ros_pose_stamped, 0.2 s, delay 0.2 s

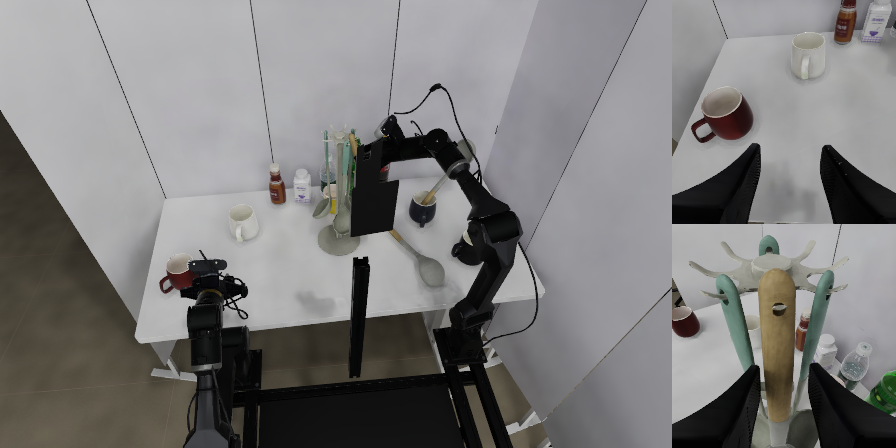R 374 -72 360, 46 79 -41, 87 -50 1, 33. L 116 325 207, 85 7 -52, 3 -100 -9, 43. Camera -544 105 1044, 69 -8 -71, -12 -99 0
right_pose: {position: {x: 0.3738, y: -0.0724, z: 0.3601}, orientation: {x: -0.726, y: -0.421, z: -0.472, w: 0.268}}
right_gripper: {position: 0.0332}
left_pose: {position: {x: 0.1155, y: 0.3253, z: 0.2071}, orientation: {x: -0.872, y: 0.010, z: -0.487, w: 0.047}}
left_gripper: {position: 0.0431}

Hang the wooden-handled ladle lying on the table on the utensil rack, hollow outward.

right_pose: {position: {x: 0.3327, y: -0.1373, z: 0.3224}, orientation: {x: -0.801, y: -0.369, z: -0.408, w: 0.238}}
right_gripper: {position: 0.0437}
left_pose: {position: {x: 0.1155, y: 0.3253, z: 0.2071}, orientation: {x: -0.872, y: 0.011, z: -0.487, w: 0.046}}
left_gripper: {position: 0.0438}
